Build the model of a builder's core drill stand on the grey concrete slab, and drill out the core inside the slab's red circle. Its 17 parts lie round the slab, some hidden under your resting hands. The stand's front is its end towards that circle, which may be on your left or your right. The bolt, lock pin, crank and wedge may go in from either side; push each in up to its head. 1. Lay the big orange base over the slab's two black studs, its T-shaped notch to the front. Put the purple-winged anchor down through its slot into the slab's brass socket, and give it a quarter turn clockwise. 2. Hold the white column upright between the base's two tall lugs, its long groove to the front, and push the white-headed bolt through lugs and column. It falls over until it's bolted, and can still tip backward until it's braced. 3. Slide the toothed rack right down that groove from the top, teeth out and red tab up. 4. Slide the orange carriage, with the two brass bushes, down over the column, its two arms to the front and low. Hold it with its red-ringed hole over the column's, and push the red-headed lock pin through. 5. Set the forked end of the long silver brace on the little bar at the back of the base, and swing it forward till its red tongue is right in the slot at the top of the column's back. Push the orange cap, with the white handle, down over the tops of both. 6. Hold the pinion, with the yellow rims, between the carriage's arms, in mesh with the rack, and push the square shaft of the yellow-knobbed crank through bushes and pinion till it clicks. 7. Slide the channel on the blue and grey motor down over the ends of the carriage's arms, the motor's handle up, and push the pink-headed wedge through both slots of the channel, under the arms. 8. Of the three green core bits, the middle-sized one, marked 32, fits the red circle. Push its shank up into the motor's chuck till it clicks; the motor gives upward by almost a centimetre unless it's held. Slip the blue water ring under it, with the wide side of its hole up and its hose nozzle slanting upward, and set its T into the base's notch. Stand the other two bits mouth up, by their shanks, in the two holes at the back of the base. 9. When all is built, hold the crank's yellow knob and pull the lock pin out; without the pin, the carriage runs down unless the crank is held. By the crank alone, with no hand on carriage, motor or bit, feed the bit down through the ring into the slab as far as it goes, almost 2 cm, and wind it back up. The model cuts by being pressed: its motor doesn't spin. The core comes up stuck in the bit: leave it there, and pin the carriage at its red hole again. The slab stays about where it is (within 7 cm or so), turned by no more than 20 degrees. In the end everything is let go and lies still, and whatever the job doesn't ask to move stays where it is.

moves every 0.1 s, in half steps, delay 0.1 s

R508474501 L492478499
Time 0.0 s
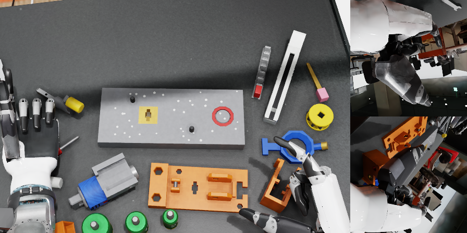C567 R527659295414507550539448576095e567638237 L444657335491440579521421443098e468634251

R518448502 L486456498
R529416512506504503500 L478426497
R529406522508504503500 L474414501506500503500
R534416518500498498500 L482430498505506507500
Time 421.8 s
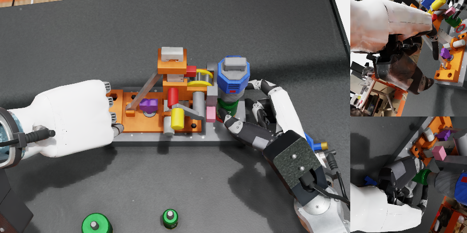C567 R518667329418532548551502586032e556640245 L471658318491589544402500481040e445614253

R499498506505502511490
R499496506505502509490
R501494504
R501494504
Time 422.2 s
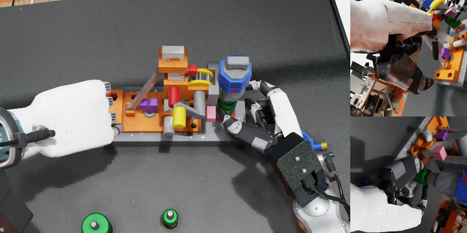C567 R518667329417528549551503586032e556640246 L471658318491589544402500481040e445614253

R501494504
R501494504
R501494504
R501494504
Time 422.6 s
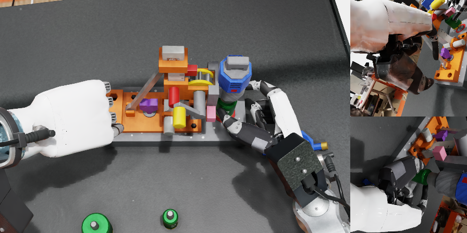C567 R518667329417527549551503586032e556640246 L471658318491589544402500481040e445614253

R502494502
R502494502
R500494502
R500496502
R500496502
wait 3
R500502502
R500506500500498498490
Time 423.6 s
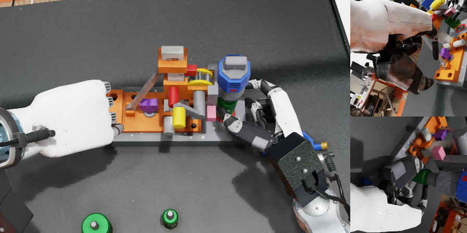C567 R518666330417527549552503586032e556640246 L471658318491589544402500481040e445614253

R502502500501498492490
R502498498502498488490
R502494498500498486490
R502494498500498488490
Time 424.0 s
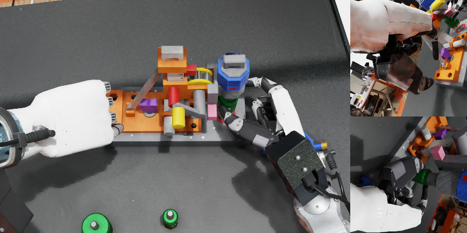C567 R518666330418529549551500586032e556640246 L471658318491589544402500481040e445614253

R500490498501498492490
R500488498
R498484500
R496478503506498499490
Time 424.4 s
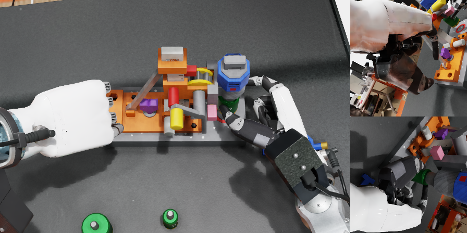C567 R518664330419532549551499586032e557640245 L471658318491589544402500481040e445614253

R496486503
R498488502
R498494502504498502490
R498500500501498504490
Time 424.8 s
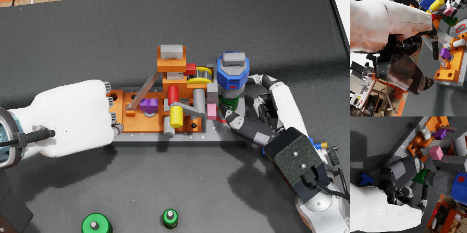C567 R518664330418532549551499586032e557640245 L471658318491589544402500481040e445614253

R498506500501500506490
R498508498499500508490
R498510500499500508490
R498512500499500510490
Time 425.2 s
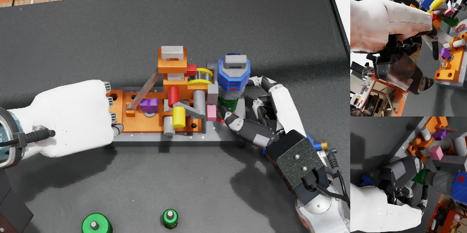C567 R518665330417529549551501586032e556640245 L471658318491589544402500481040e445614253

R500510500499500506490
R500508498
R500506498
R500506498
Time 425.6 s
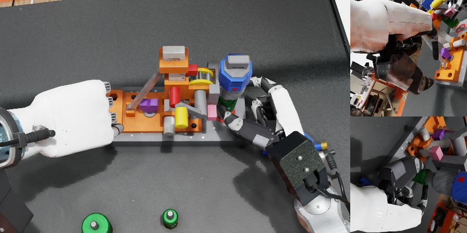C567 R518665330417526549551502586032e556640246 L471658318491589544402500481040e445614253

R500506498
R500506498
R500506498
R500506498
R500506498
R500504498
R500504498
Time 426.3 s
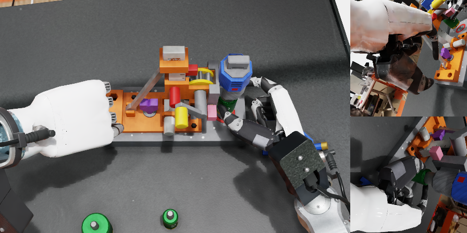C567 R518666330417526549551502586032e556640246 L471658318491589544402500481040e445614253

hold
R500504498
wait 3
R500502500500500500519
R500500500500500500519
R500500500500500500515
R500498502500500500505
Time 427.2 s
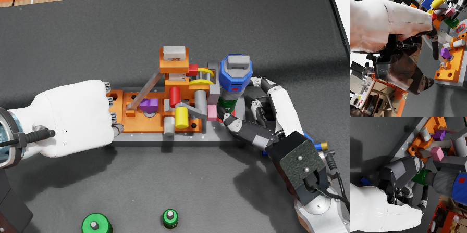C567 R518666330417526548551502586039e556640246 L471658318491589544402500481040e445614253

hold
hold
hold
hold
